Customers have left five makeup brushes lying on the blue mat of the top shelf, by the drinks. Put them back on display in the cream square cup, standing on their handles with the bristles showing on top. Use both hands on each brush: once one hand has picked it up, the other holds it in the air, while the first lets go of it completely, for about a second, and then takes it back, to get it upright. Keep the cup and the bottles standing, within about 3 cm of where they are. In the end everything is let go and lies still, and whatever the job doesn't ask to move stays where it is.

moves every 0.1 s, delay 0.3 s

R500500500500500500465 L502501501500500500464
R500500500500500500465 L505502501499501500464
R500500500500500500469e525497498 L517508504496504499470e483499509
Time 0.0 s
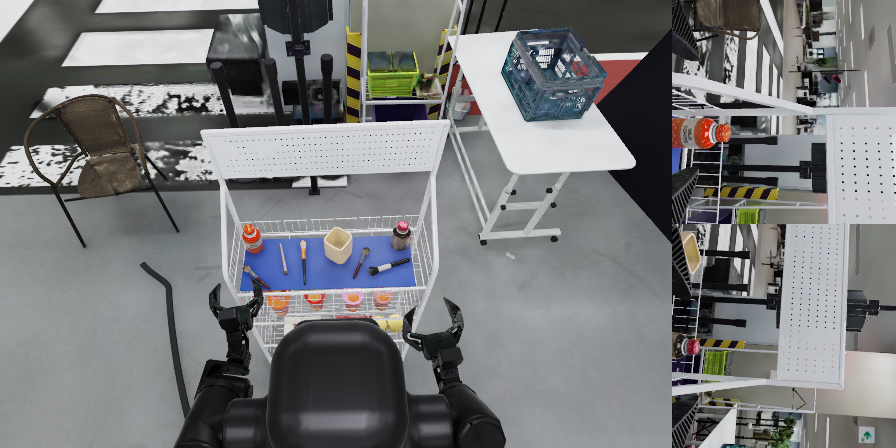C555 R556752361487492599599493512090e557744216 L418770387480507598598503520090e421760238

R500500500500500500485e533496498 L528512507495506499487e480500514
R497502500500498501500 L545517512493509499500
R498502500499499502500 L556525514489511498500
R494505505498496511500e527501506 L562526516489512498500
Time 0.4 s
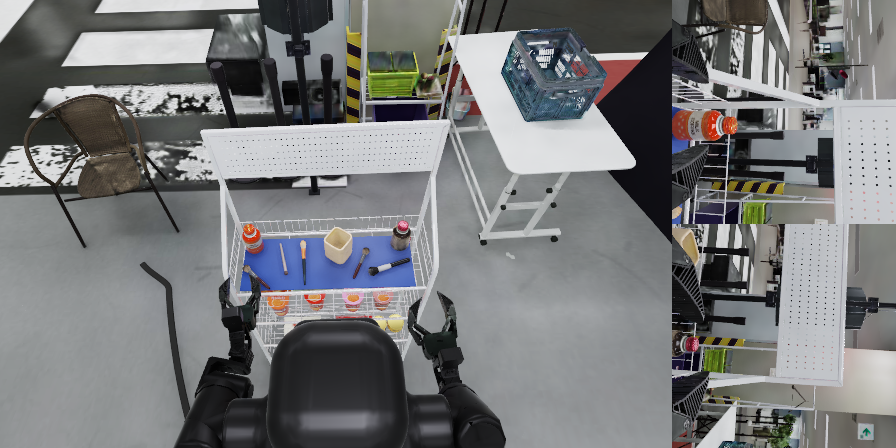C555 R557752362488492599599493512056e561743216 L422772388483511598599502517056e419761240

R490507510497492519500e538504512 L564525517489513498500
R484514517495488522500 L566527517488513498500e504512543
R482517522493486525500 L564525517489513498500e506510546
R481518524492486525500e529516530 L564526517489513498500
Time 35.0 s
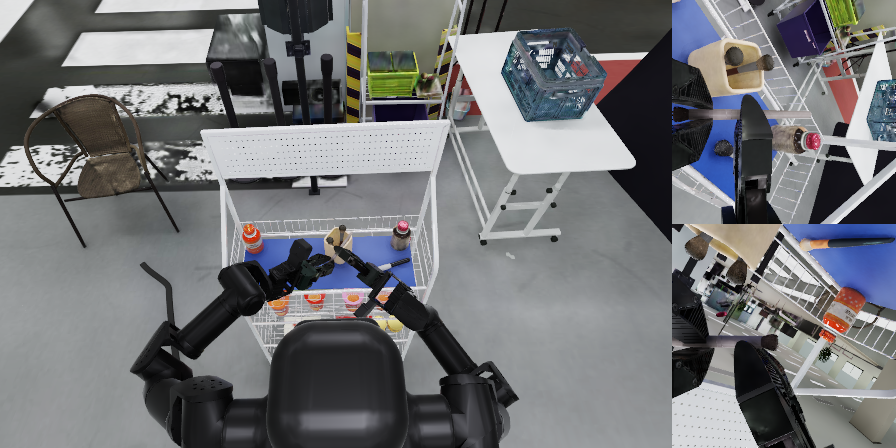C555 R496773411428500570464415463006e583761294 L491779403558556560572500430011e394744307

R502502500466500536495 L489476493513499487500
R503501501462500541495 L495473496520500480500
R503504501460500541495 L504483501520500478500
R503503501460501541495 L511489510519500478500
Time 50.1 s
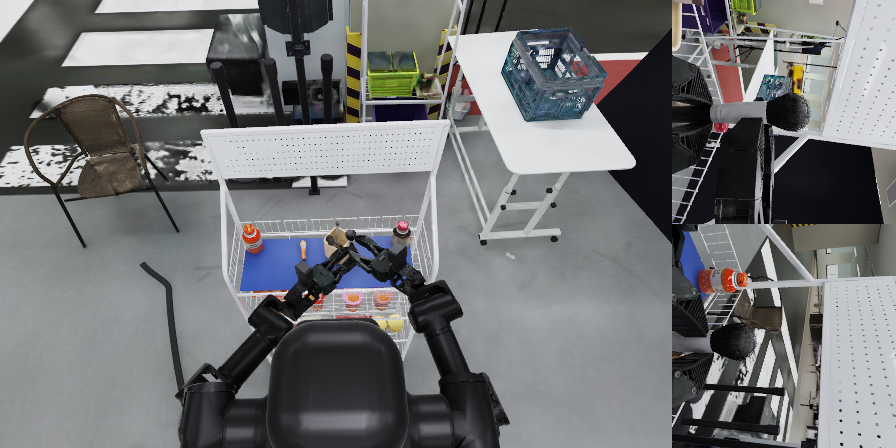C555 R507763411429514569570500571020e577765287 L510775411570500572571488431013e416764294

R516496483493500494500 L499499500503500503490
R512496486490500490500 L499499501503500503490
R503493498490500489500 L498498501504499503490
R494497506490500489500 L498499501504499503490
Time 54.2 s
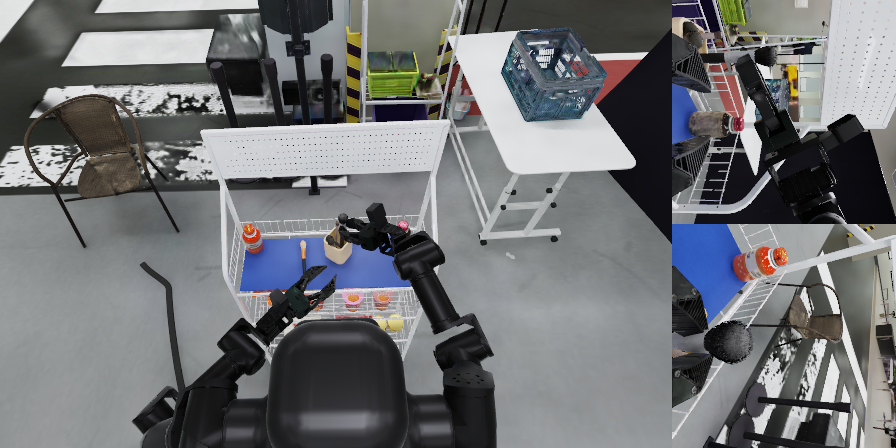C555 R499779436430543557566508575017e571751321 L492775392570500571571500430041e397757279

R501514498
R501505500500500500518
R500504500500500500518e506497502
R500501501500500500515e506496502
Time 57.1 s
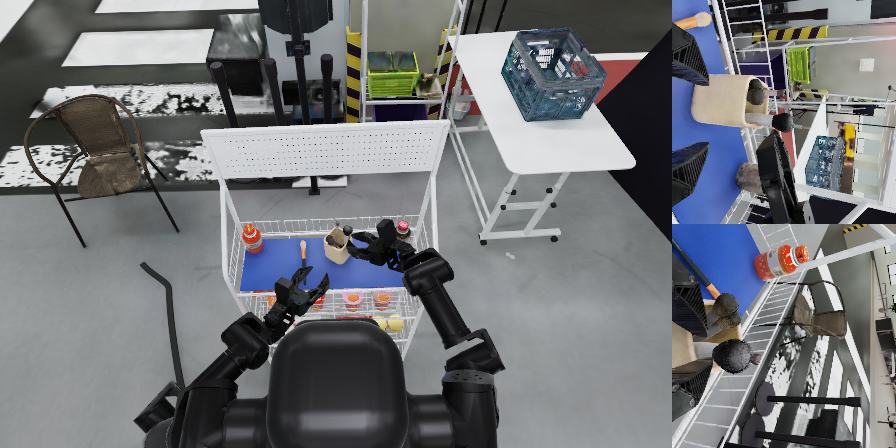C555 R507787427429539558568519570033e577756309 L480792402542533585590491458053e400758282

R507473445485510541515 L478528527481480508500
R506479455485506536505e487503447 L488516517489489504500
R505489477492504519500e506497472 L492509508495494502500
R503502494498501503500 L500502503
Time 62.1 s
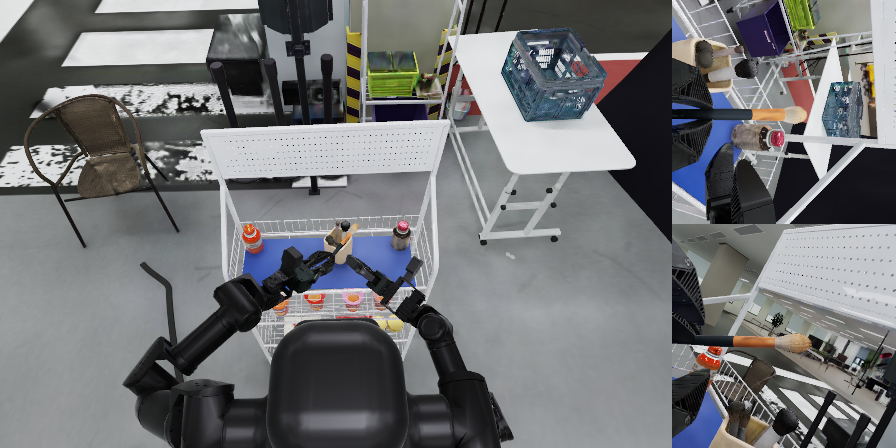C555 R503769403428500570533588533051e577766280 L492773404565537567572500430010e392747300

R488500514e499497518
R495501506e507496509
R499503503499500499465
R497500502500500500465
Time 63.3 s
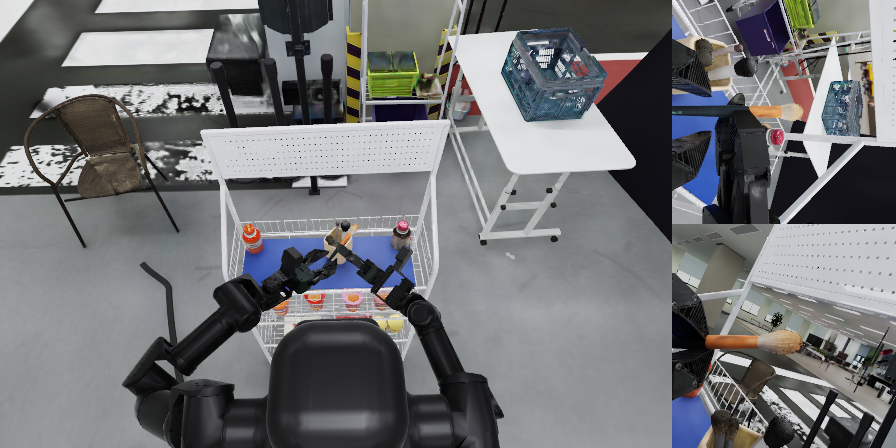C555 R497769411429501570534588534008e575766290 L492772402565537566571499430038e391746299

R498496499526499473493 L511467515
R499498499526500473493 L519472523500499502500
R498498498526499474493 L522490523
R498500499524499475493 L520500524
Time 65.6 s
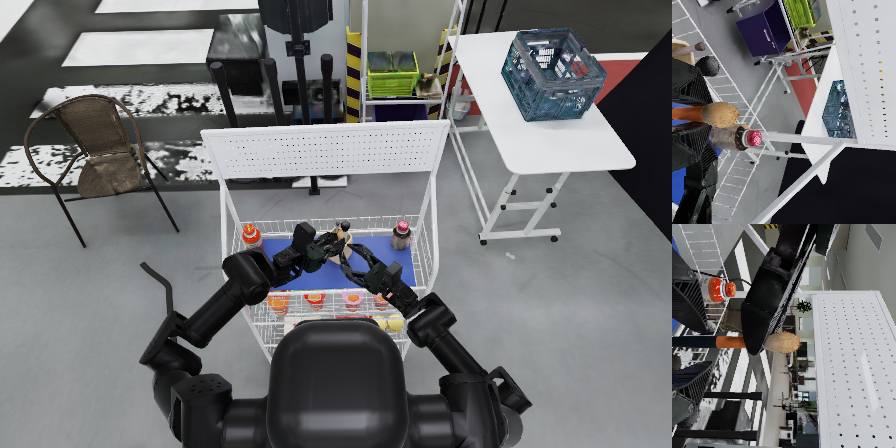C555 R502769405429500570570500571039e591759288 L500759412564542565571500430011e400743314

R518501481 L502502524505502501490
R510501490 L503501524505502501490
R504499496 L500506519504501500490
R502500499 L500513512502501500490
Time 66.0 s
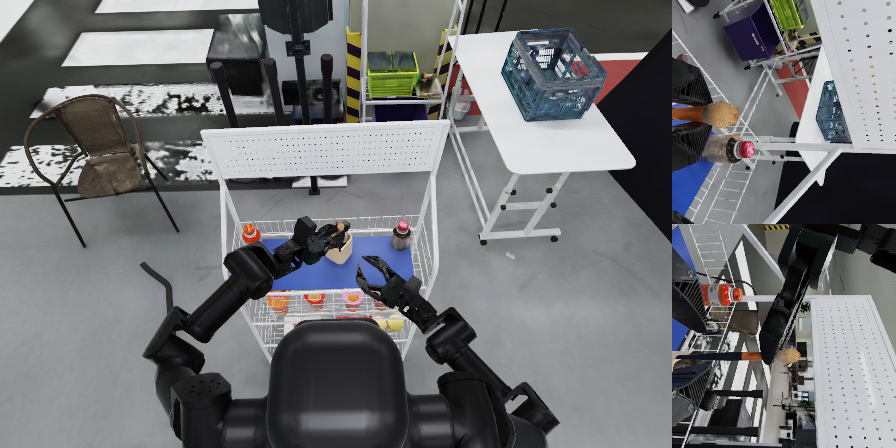C555 R513769395429500570570500571040e600754278 L500759420565539566569506428011e401742317

L498528506
L498536502
L496544499
L496543500
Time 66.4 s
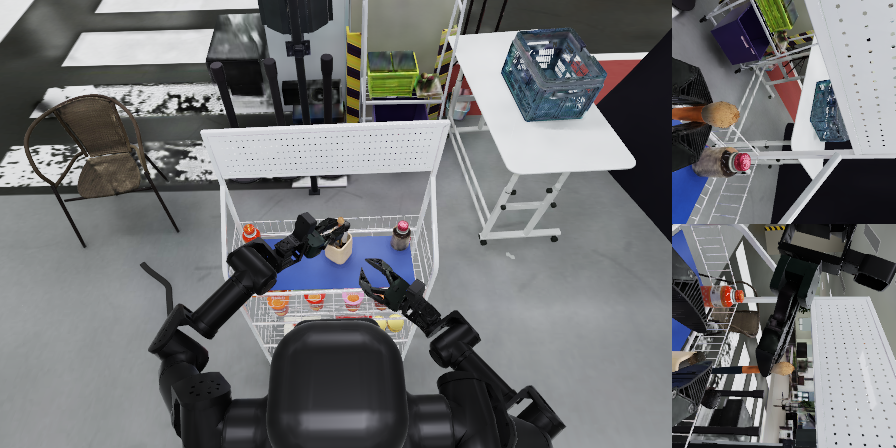C555 R515768393428500570570500572040e602753277 L500763427566535566568511427011e404742319

L496539500
L497535500
L498523500
L499515500
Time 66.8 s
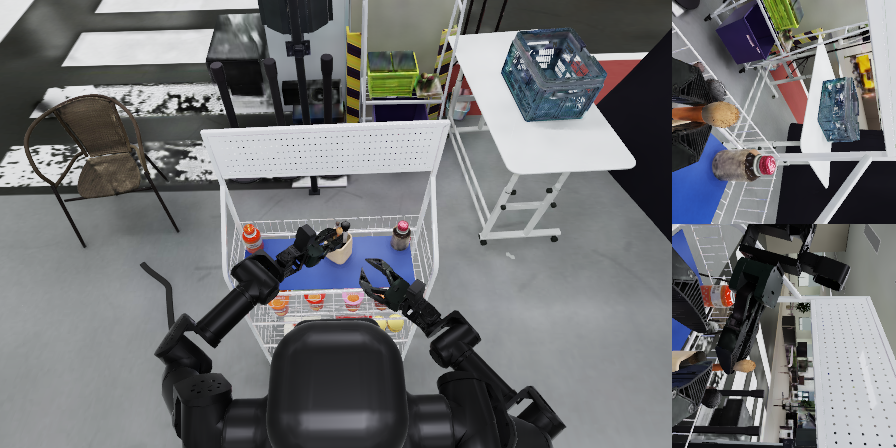C555 R515768393429500570570500571040e602753276 L499779427566535566568511427011e405747316

L500505501500500500518e505505497
L500504500500500500518
L500501501500500499515
L500500501500500500506
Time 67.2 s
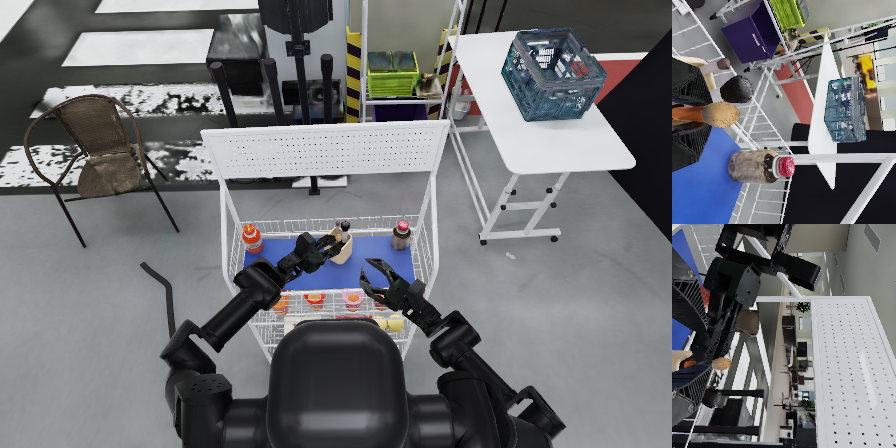C555 R515768393429500570570500571040e602753276 L498787427566536566568510427012e407749314

hold
hold
L500498501
L500498501
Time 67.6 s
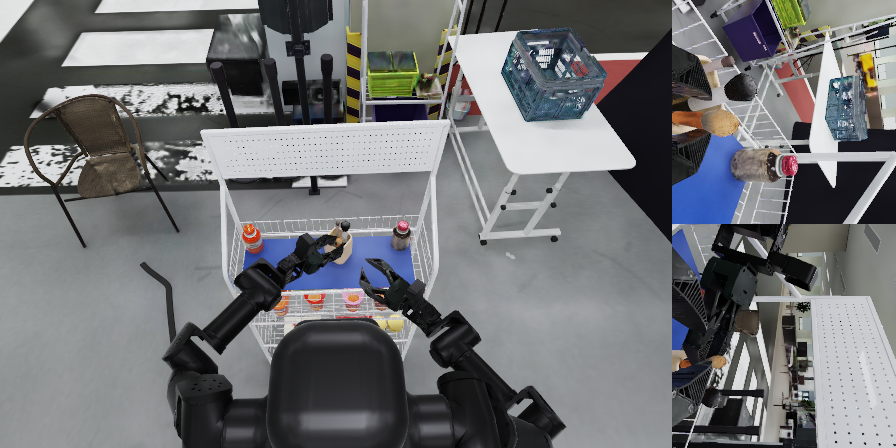C555 R515768393429500570570500571040e602753276 L498789427566536566567510427027e408750314

L500498501
hold
hold
L495497496
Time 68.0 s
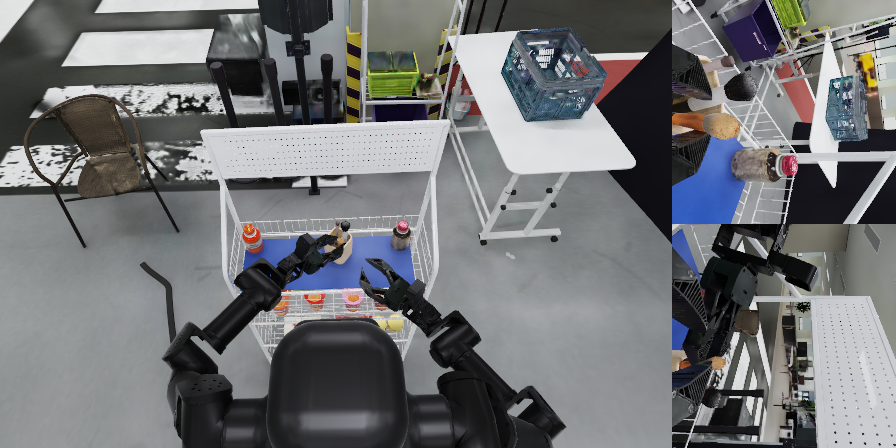C555 R515768393429500570570500571040e602753276 L498788427566536566567510427027e408750314

L490495491
R500500500500500500540 L481493484
R500500500500500500540 L477490478
R500500500500500500540 L471486473
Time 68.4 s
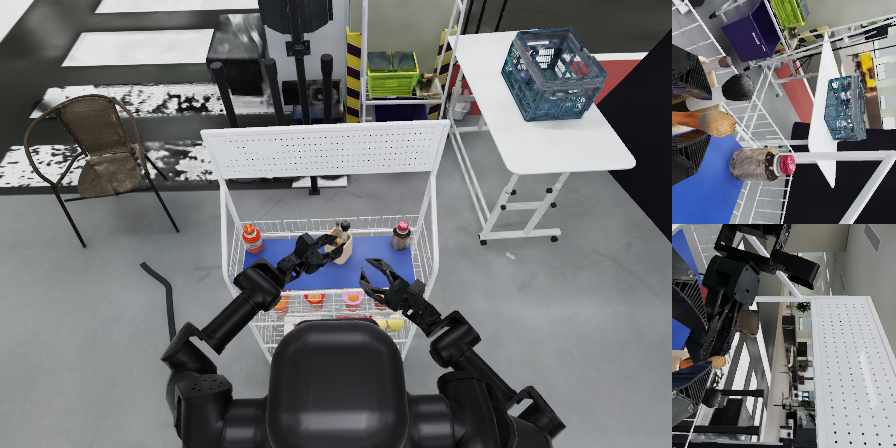C555 R515768393429500570570500571040e602753276 L497787426566536566567510427027e406750312

R500500500500500500522 L469484468
R500500500500500500510 L472486471500500500540
L477488475500500500540
L484491482500501500540
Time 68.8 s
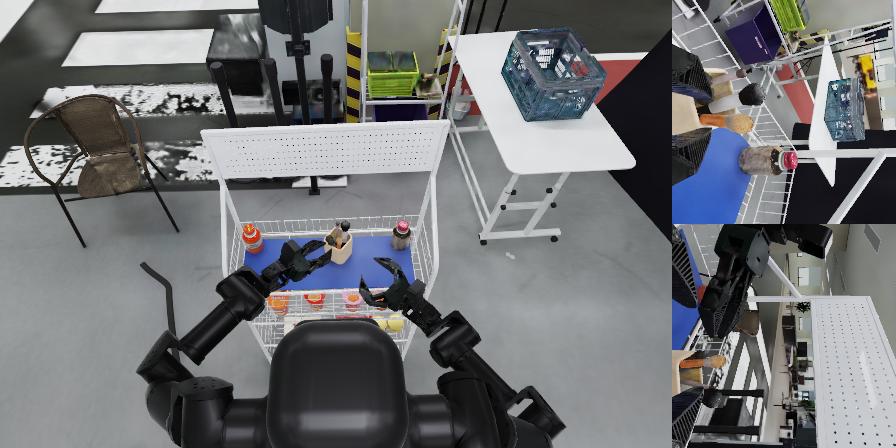C555 R515768393429500570570500571083e602753276 L487782416566536566568510427027e395746305

L488494488500501500535
L495497493500500499524
L499500497500500499513
L500501498500500500505
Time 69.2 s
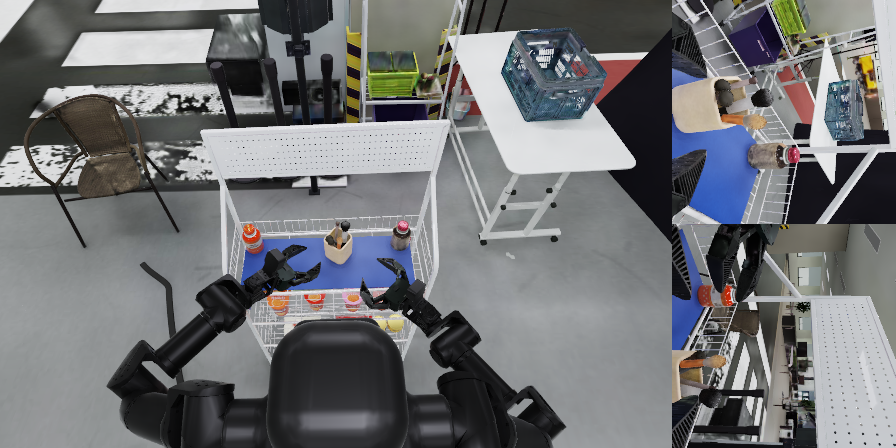C555 R515768393429500570570500571090e602753276 L478778407566536566568511427071e385741297

hold
hold
hold
hold
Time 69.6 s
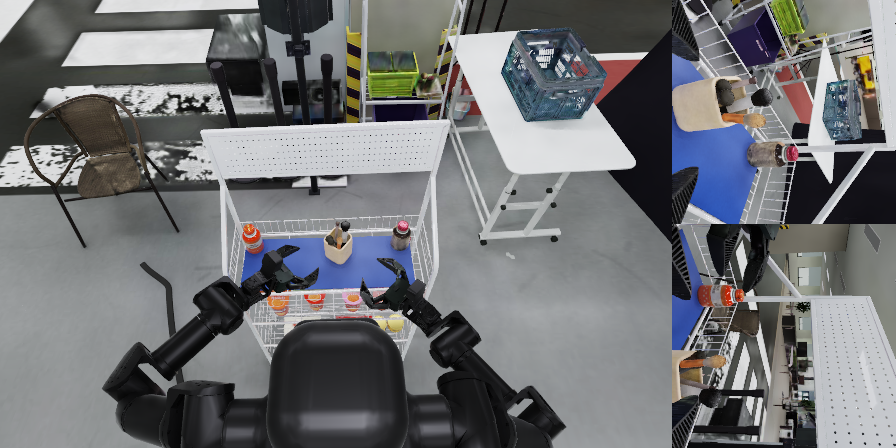C555 R515768393429500570570500571090e602753276 L477777406566535566568510427090e384740295

hold
hold
hold
hold
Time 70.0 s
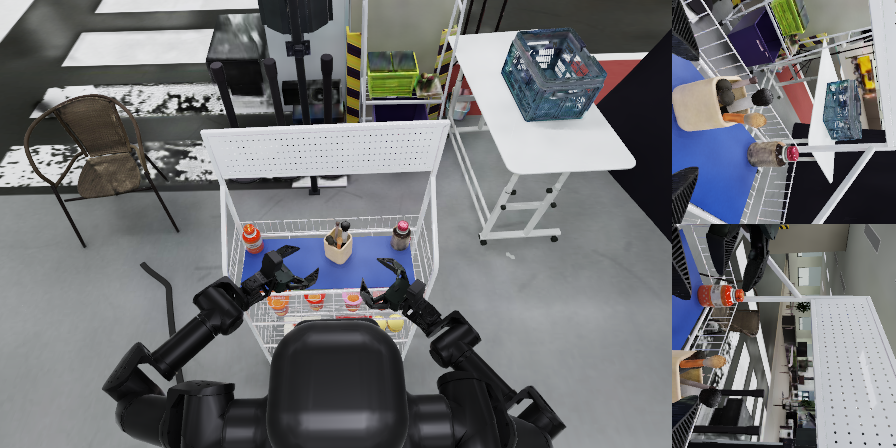C555 R515768393429500570570500571090e602753276 L477777406566536566568511427090e384740295

hold
hold
hold
hold
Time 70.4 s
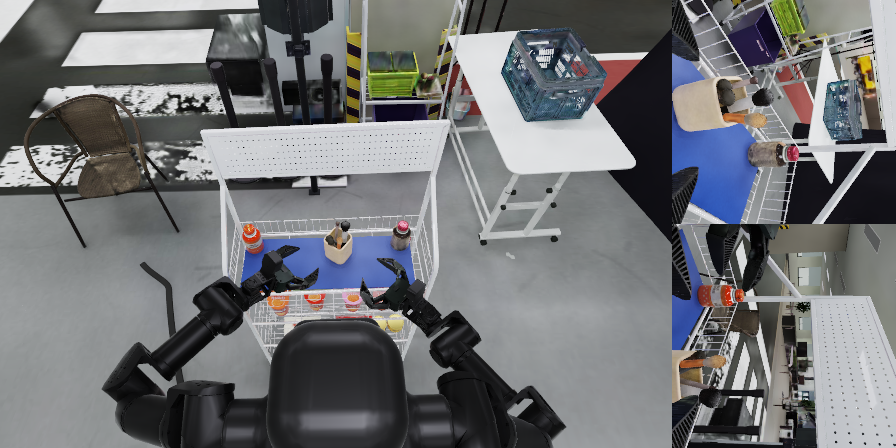C555 R515768393429500570570500571090e602753276 L477777406566536566568511427090e384740295

hold
hold
hold
hold
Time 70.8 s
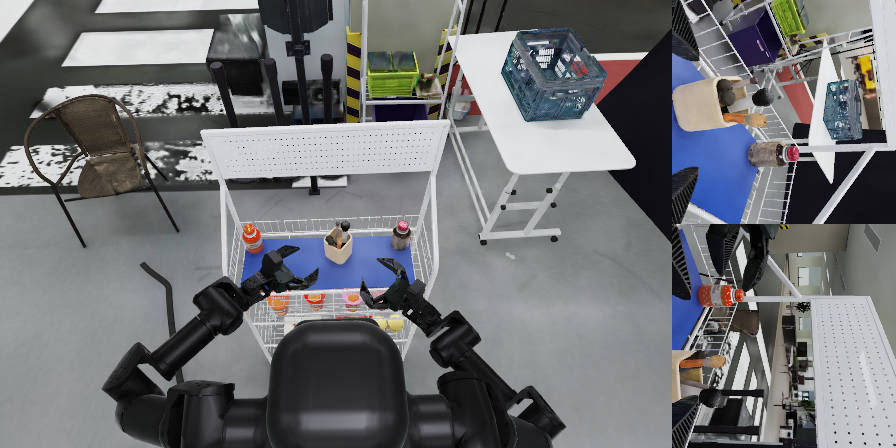C555 R515768393429500570570500571090e602753276 L477777406566536566568511427090e384740295

done
